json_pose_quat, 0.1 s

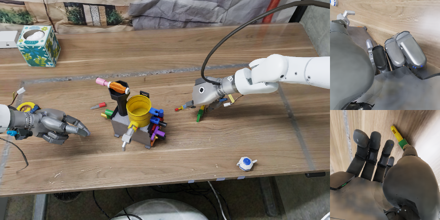R 559 -175 57, -13 5 -99, 42 91 0, 32, tips -72 142 236, -73 187 234, -92 134 186, -105 129 163, -107 127 139. L 419 202 152, -51 -77 -38, 48 10 -87, 47, tips -76 132 220, -75 192 221, -36 153 135, -15 153 131, 1 157 123. Camera 23 -17 876, 55 -3 -84, -5 -100 0
{"right": {"position": [0.559, -0.175, 0.057], "rotation": [0.069, -0.213, -0.974, -0.013], "gripper": 0.032, "thumb": [-0.072, 0.142, 0.236], "index": [-0.073, 0.187, 0.234], "middle": [-0.092, 0.134, 0.186], "ring": [-0.105, 0.129, 0.163], "little": [-0.107, 0.127, 0.139]}, "left": {"position": [0.419, 0.202, 0.152], "rotation": [0.065, -0.375, -0.740, 0.555], "gripper": 0.047, "thumb": [-0.076, 0.132, 0.220], "index": [-0.075, 0.192, 0.221], "middle": [-0.036, 0.153, 0.135], "ring": [-0.015, 0.153, 0.131], "little": [0.001, 0.157, 0.123]}}

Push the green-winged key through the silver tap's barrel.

{"right": {"position": [0.558, -0.174, 0.051], "rotation": [0.072, -0.213, -0.974, -0.012], "ring": [-0.105, 0.129, 0.162]}, "left": {"position": [0.426, 0.222, 0.163], "rotation": [0.074, -0.438, -0.734, 0.513], "gripper": 0.050}}
